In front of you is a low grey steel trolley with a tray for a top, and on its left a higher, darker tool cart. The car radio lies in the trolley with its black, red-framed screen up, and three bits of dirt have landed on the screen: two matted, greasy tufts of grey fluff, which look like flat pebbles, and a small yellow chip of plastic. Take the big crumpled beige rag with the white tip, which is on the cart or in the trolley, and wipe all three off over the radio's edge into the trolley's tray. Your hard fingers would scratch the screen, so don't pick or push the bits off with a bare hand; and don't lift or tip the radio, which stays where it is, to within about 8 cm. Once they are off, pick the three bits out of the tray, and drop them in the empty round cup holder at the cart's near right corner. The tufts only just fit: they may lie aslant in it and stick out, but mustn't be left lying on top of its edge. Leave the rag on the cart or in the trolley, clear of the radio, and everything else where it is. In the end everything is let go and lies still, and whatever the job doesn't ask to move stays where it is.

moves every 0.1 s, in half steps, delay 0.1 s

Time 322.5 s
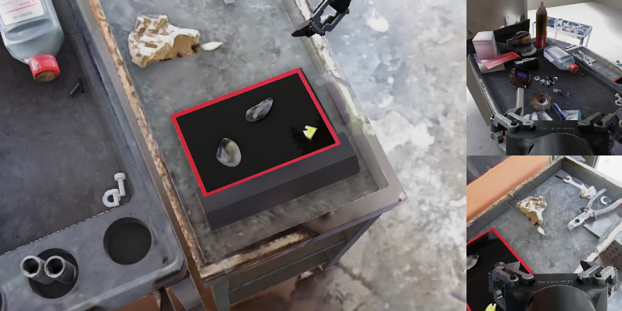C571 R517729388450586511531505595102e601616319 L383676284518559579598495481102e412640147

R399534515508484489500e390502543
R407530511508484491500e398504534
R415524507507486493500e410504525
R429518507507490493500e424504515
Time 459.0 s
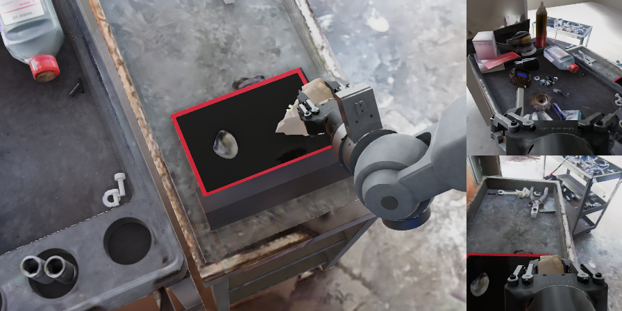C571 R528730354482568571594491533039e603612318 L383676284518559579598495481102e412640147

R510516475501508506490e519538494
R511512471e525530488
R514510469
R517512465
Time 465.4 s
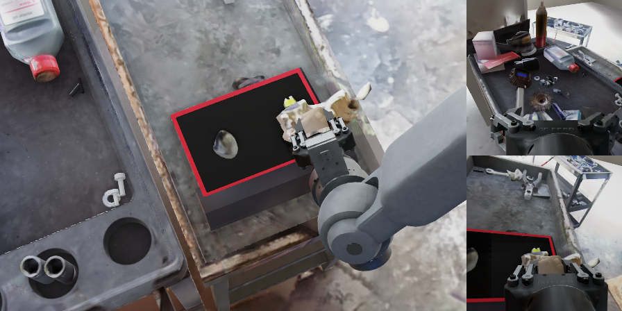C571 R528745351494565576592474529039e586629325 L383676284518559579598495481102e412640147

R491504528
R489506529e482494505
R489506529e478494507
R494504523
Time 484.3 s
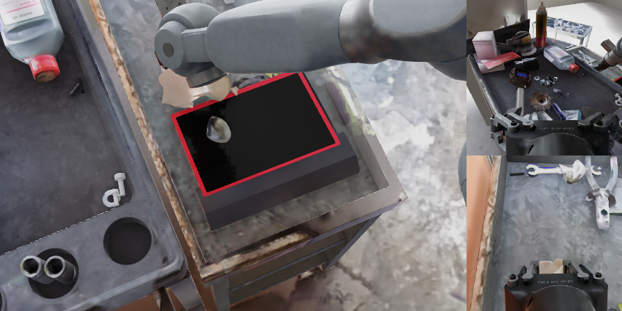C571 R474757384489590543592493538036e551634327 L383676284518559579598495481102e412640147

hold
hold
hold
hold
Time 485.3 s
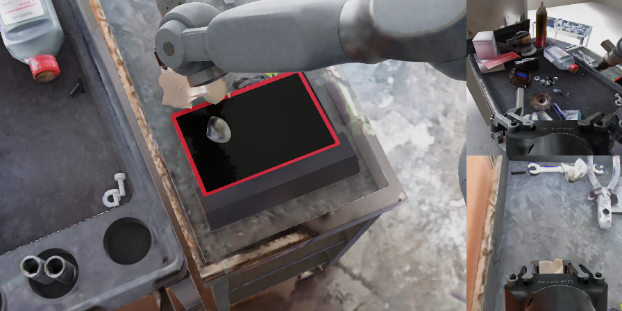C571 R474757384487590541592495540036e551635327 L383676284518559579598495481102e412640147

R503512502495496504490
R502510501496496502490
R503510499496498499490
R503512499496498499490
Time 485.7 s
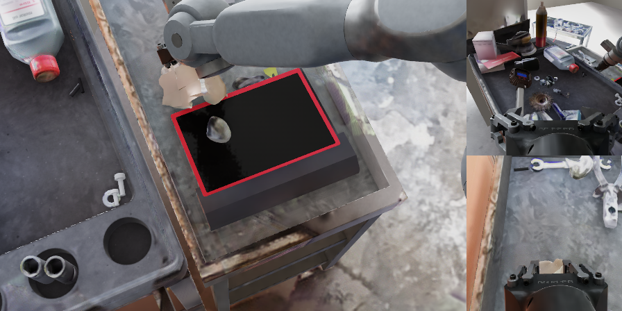C571 R474759384485592537591498542036e552635327 L383676284518559579598495481102e412640147

R501512498497498498490
R503512499495496497490
R501508498
R503506499498500499540
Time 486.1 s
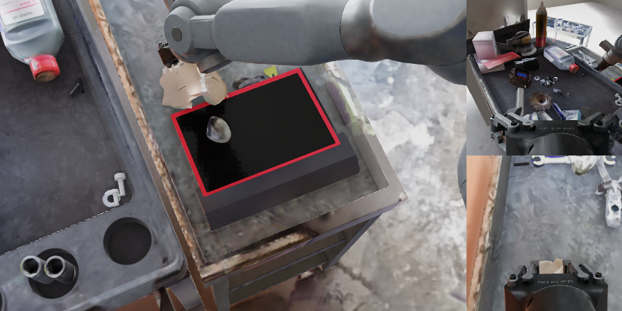C571 R474761384485593534590499543036e551636327 L383676284518559579598495481102e412640147

R501504498501500498540
R501504498501500498540
R501500503501500498522
R502498504500500500508
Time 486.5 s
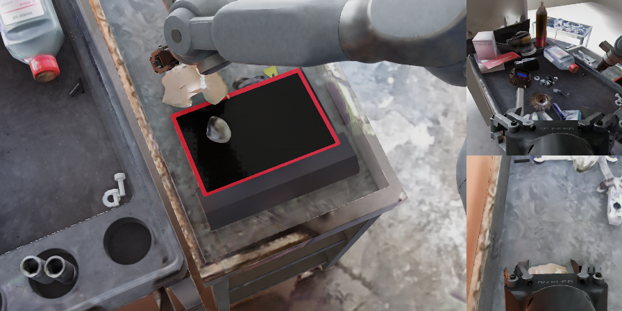C571 R474761383485593534590499544078e551637327 L383676284518559579598495481102e412640147

R502498504
R502498504
R502498504
hold
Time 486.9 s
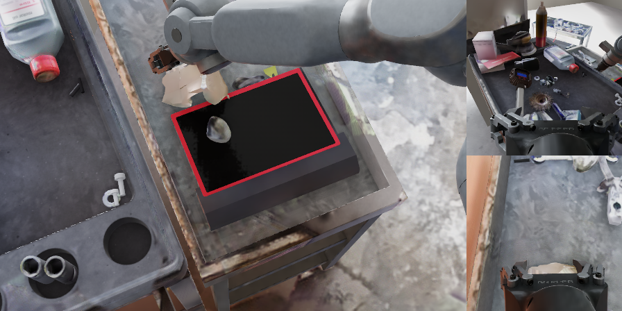C571 R474761384485593534590499544080e551637327 L383676284518559579598495481102e412640147

hold
hold
hold
hold
hold
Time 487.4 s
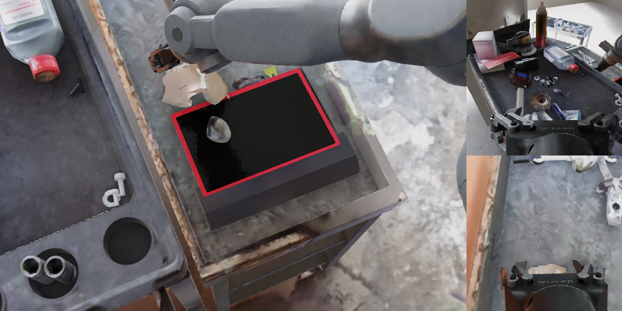C571 R474761384485593534590499544080e551636327 L383676284518559579598495481102e412640147

hold
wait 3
R499488497500500500505
R499476497498502499505
R499470494
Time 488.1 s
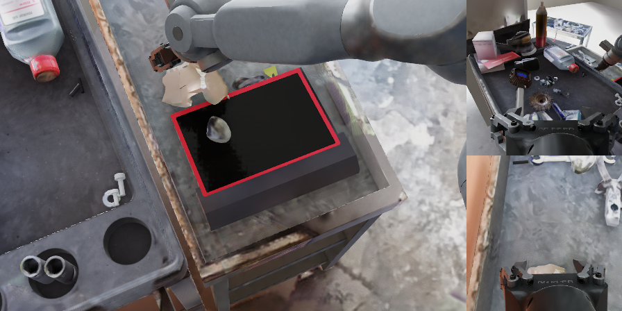C571 R475759384486593534590498543083e551635327 L383676284518559579598495481102e412640147

R495476494498502499500
R499478487498504499500
R498476482497504501500
R499474480497504501500
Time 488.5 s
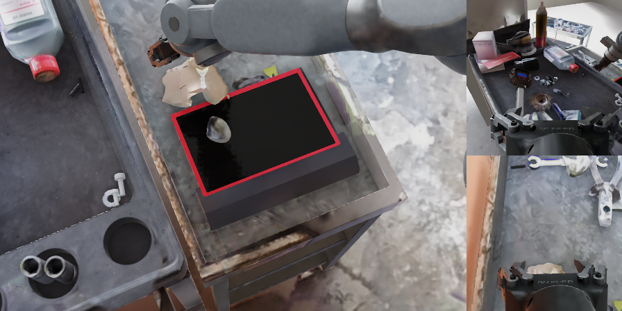C571 R475754383488594533591498541084e553632328 L383676284518559579598495481102e412640147

R503474482497504501500
R499480484
R498488489
R497494486
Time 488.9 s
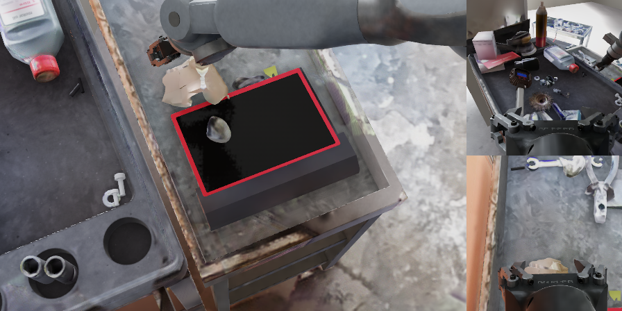C571 R476751381488594532592498539084e555629328 L383676284518559579598495481102e412640147

R499494484
R499494487
R499494487
R499494487
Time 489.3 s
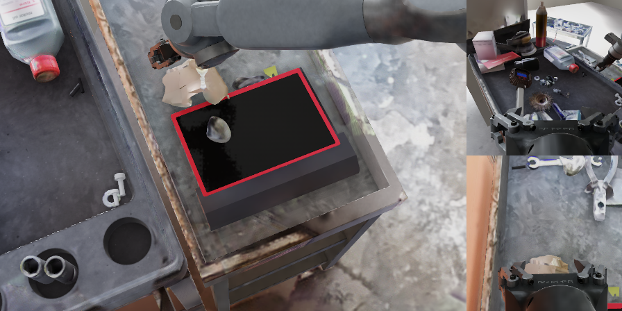C571 R477750379488594533592498539084e556628329 L383676284518559579598495481102e412640147

R499494487
R499494487e512506501
R499494487e513506499
R499496484
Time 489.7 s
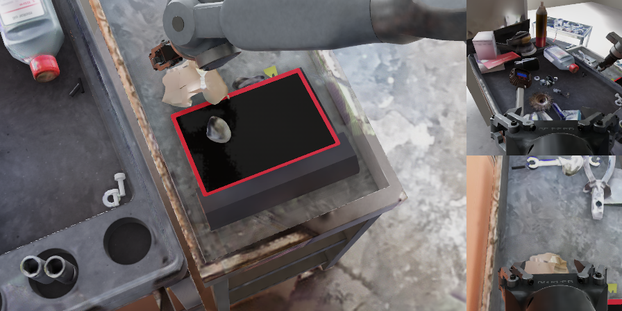C571 R477748378488594533592498539084e558627329 L383676284518559579598495481102e412640147

R500496486
R500494490
R497496493
R496498495
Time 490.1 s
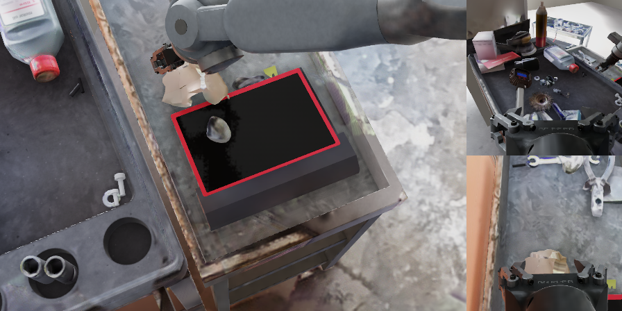C571 R478748376488594532592498539084e559627329 L383676284518559579598495481102e412640147

R496498495
R496498495
R498500496
hold
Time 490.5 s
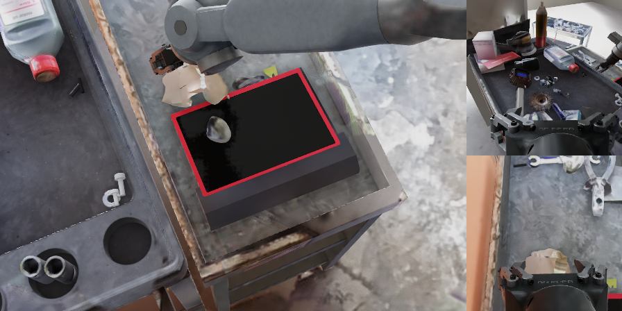C571 R478748376488594532592498539084e559627329 L383676284518559579598495481102e412640147

hold
R496504502502498497500
R495508507505498496500
R494512508508496496500
R499512509508496496500
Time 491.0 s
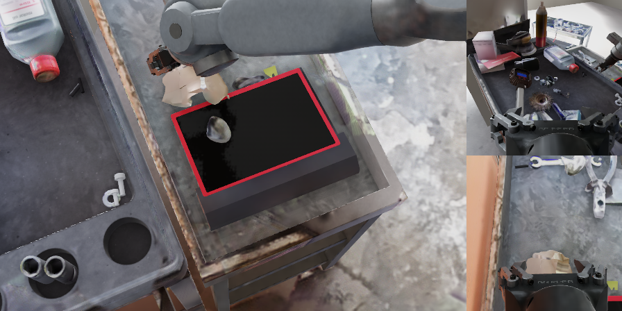C571 R477748376489593534592496540084e558628329 L383676284518559579598495481102e412640147

R498510506506496495500
R498510506505498496500
R498508506504498498500
R498508506505498496508
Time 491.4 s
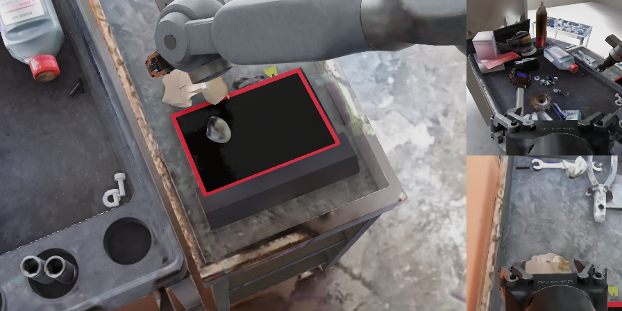C571 R476750377490592538591492542084e555629328 L383676284518559579598495481102e412640147

R497508508507496497508
R497510505507496497506
R499512504505498496500
R497510505506496495500
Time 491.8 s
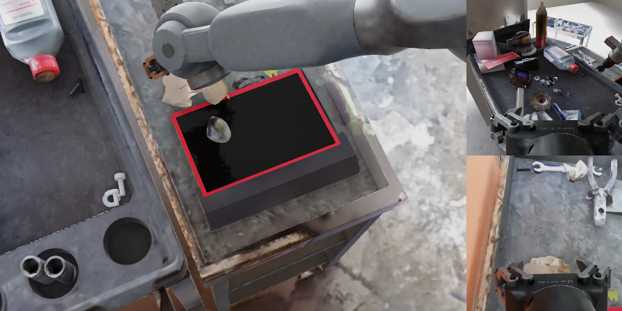C571 R475751379491591541590489543091e554630328 L383676284518559579598495481102e412640147

R497508508506496495500
R499508509505498496500
R497508508507498497500
R499506504
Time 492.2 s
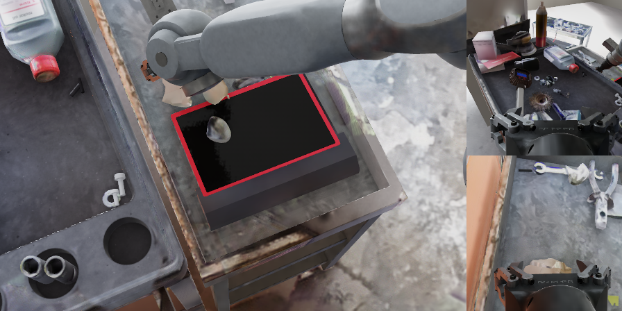C571 R475752380493589545589485544091e551631328 L383676284518559579598495481102e412640147

R501504498
hold
hold
R502508501498502499500
R499516502497506498500
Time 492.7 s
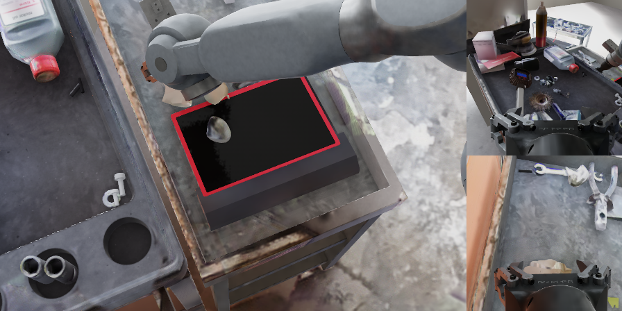C571 R475753380493589545588484544091e550632328 L383676284518559579598495481102e412640147

R499518502497510498500
R496512502497508501500
R496510502
R497510501
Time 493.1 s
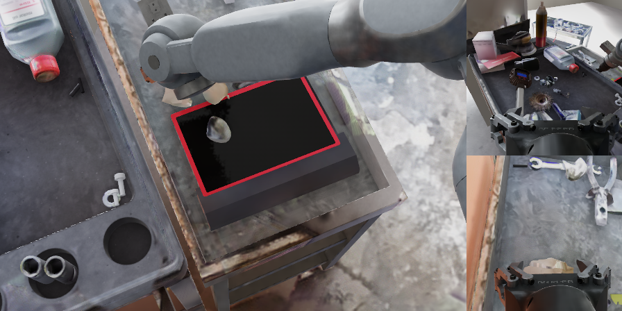C571 R475756381496590544590484540091e548634327 L383676284518559579598495481102e412640147

R497512498
R497512501
R499510502
R499510502
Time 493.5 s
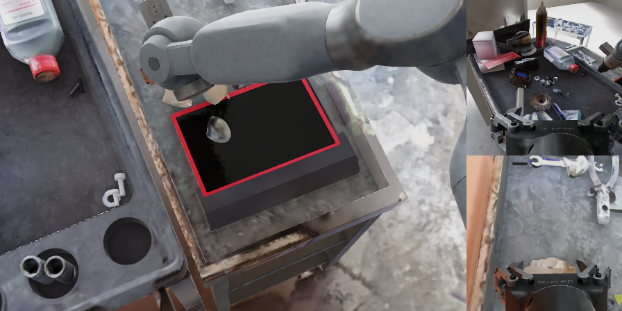C571 R475758380496590544590485540091e547636327 L383676284518559579598495481102e412640147

R499510502
R499510502
R499510502
R500510500
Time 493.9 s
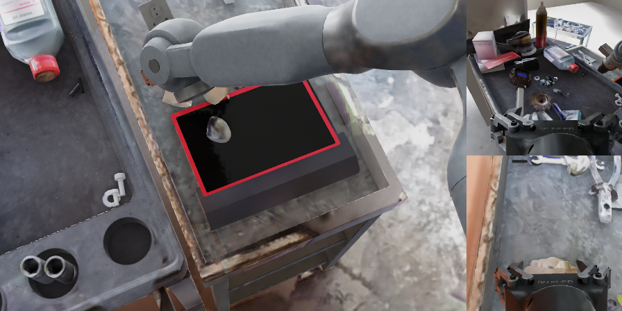C571 R474760380496590544590485540091e547637326 L383676284518559579598495481102e412640147

R500508500
R500508500
R499508502
R500506500
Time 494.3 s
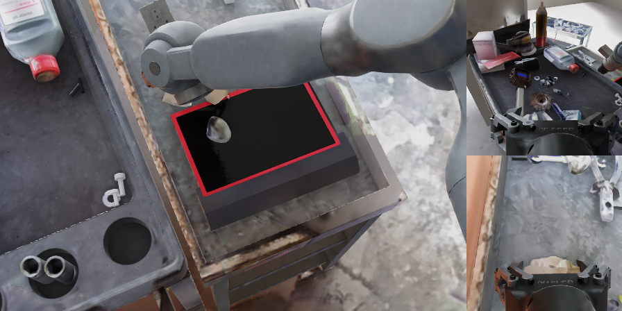C571 R475761380496590544590485540091e547638326 L383676284518559579598495481102e412640147

R498504499
R498504499500500500494
R498502499500500500494
R500502500500500500489
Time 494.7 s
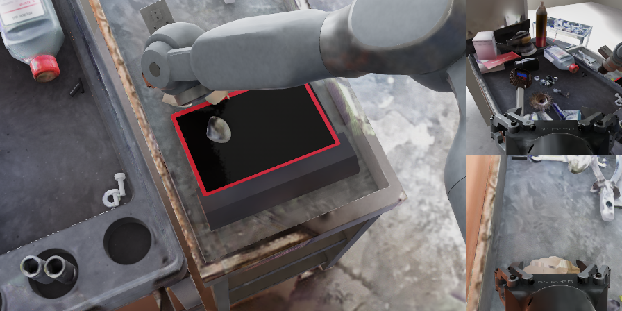C571 R475762380496590544590485540089e546638326 L383676284518559579598495481102e412640147

R498502499500500500489
R498502499500500500489
R498500499500500500489
R502500501500500500489
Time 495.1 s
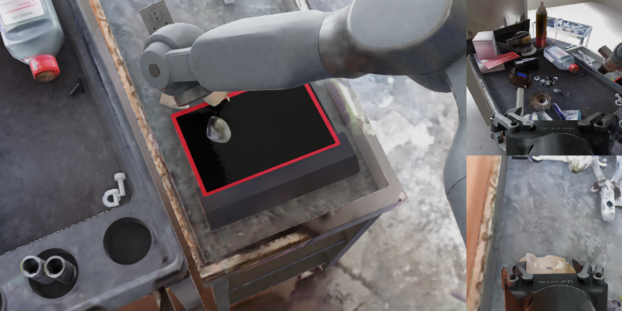C571 R474762380496590544590485540075e546638326 L383676284518559579598495481102e412640147

R502500501500500500489
R502500501500500500489
R501502498500500500489
R502504497500500500489
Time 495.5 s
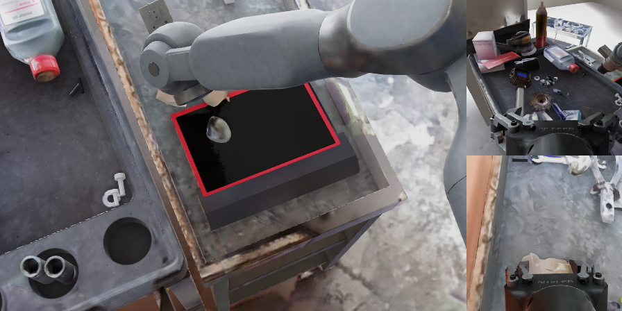C571 R474761381496589545591485540067e546638326 L383676284518559579598495481102e412640147

R502506494498500499489
R503506492498500499489
R502508490498498499489
R502508487498498499489
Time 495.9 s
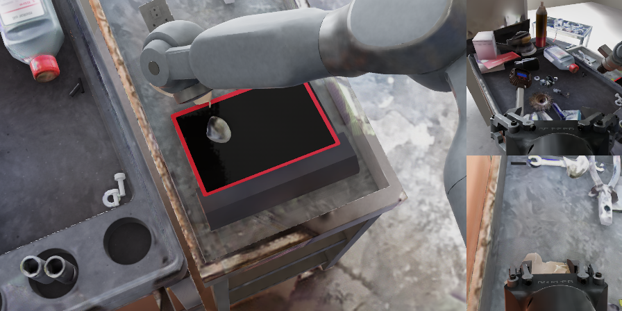C571 R474761382496589546591484539058e546638326 L383676284518559579598495481102e412640147

R503510485497498498489
R501510484496498499489
R501510484496498499489
R501510484496500499489
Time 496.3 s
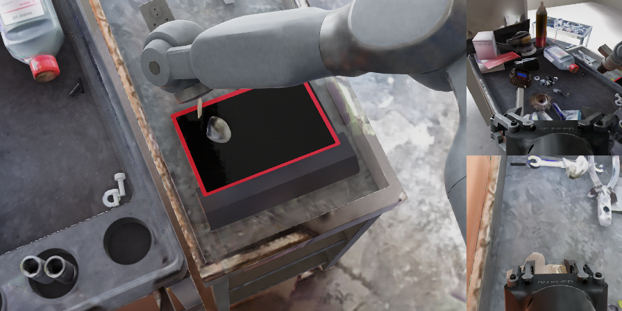C571 R475761382496589546591484539046e546638326 L383676284518559579598495481102e412640147

R499510484497500498489
R496506488498498499489
R494504491499498502489
R493502493499498502489
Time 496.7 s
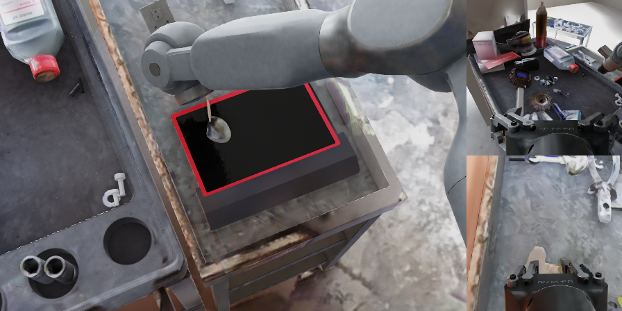C571 R475762381497589545590483539034e546638326 L383676284518559579598495481102e412640147

R493502493499500502489
R493502493499500502489
R493502493499498502489
R493502493499498502489
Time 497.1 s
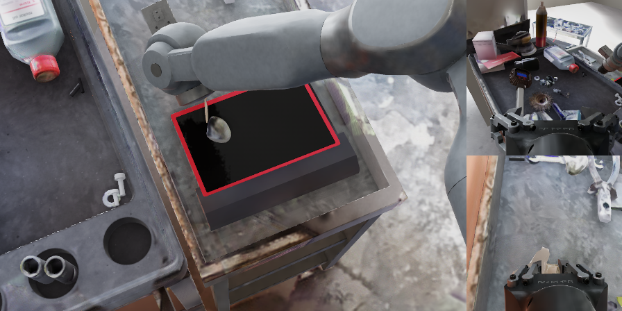C571 R475762381497589545590483539028e547638326 L383676284518559579598495481102e412640147

R493502493499500502489
R493500493499500502494
R493500493499500502494
R495500494497500501494
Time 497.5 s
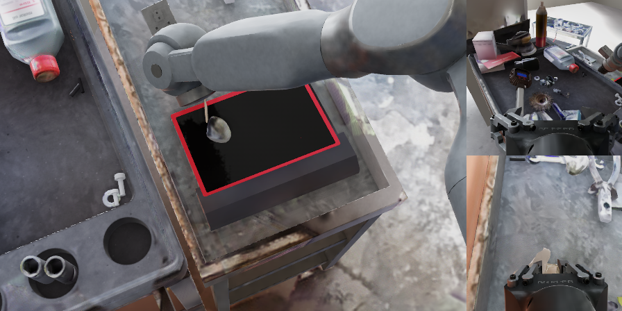C571 R475762381496589545590484539026e547638326 L383676284518559579598495481102e412640147

R495500494497500501504
R493500495
R493500495
R493500495
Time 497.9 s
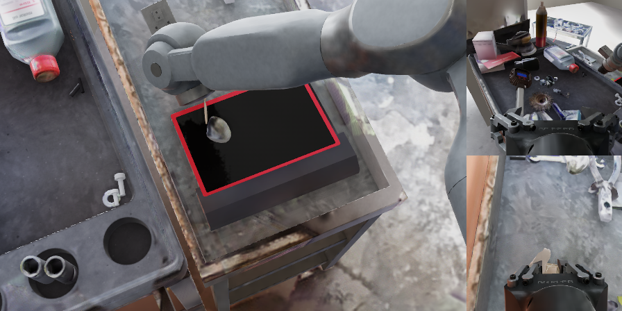C571 R475762381497590544590484540026e547638326 L383676284518559579598495481102e412640147

R493500495
R493500495
R493500495
R493500495
R493500495
R493500495
R493500495
R493500495
R493496495
R493492495
R493486495
R497478501
R500468510
R501460513
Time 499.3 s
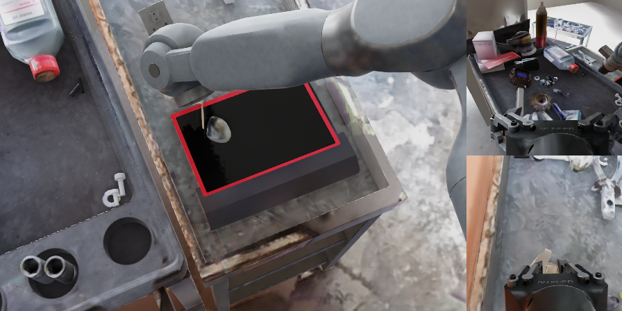C571 R474760379496590543590485540025e547636326 L383676284518559579598495481102e412640147

R499466512
R499468512
R500466510
R501460513
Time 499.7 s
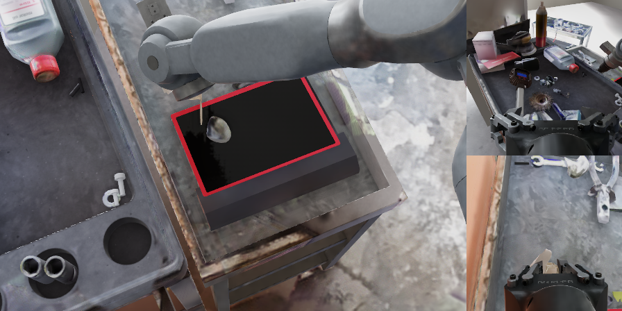C571 R474755379496590543590485540025e548633327 L383676284518559579598495481102e412640147

R500468510
R500480510
R500490510
R502490511
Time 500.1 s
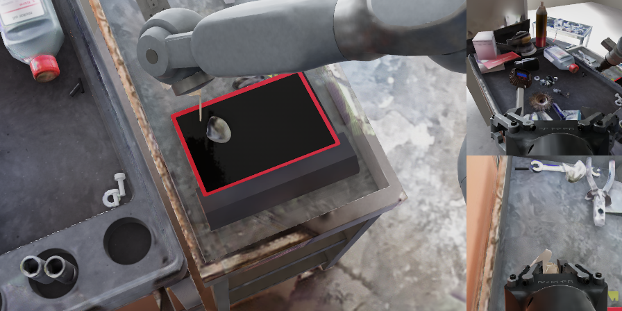C571 R474752379496590543590485540025e549631328 L383676284518559579598495481102e412640147

R502490511
R500492510
R498496506
R499498504
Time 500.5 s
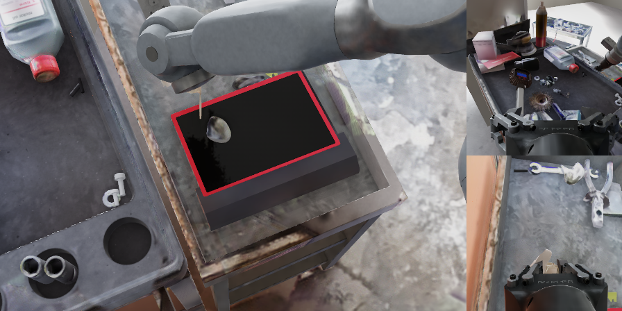C571 R475751380496590543590485540025e550631328 L383676284518559579598495481102e412640147

hold
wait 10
R501488498
R501476498
R501470496
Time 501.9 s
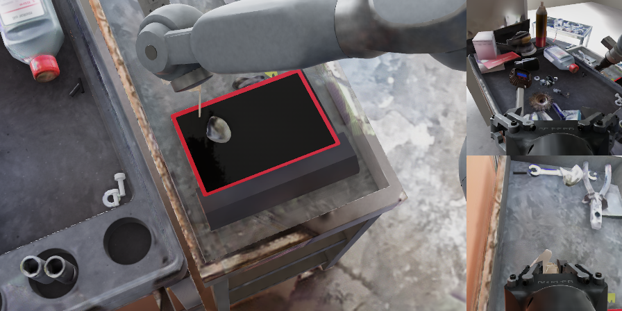C571 R474749380496590544590484540025e550630328 L383676284518559579598495481102e412640147

R502470494
R503472492
R502472494
R502478494
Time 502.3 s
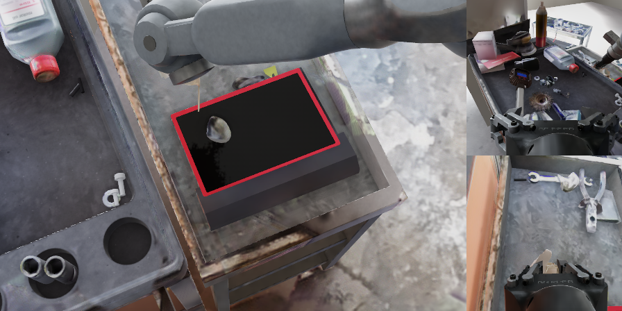C571 R475742380496590544591484539025e552625328 L383676284518559579598495481102e412640147

R503480485500494500500e522494503
R506482477500490500500e529492503
R507484473497490501500
R505482475498490499500
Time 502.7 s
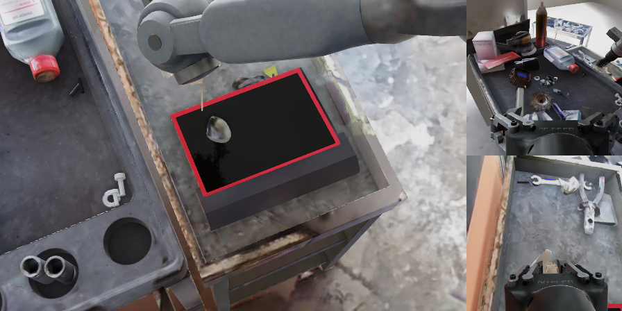C571 R475739377494590544589484544025e556623329 L383676284518559579598495481102e412640147

R504486483500492500500
R506490480500492500500
R510492475498490499500
R511490471498488499500
